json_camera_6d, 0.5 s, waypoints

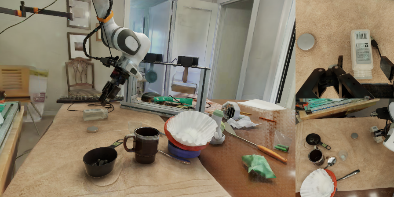R -203 17 827, -55 83 -5, -42 -22 88, 66. Camera 295, 7 -97 -22
{"arm": {"position": [-0.203, 0.017, 0.827], "rotation": [-0.724, -0.505, -0.470, -0.416, -0.223, 0.882], "gripper": 0.066}}

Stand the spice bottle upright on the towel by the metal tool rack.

{"arm": {"position": [-0.230, 0.069, 0.837], "rotation": [-0.687, -0.530, -0.496, -0.446, -0.231, 0.865], "gripper": 0.066}}
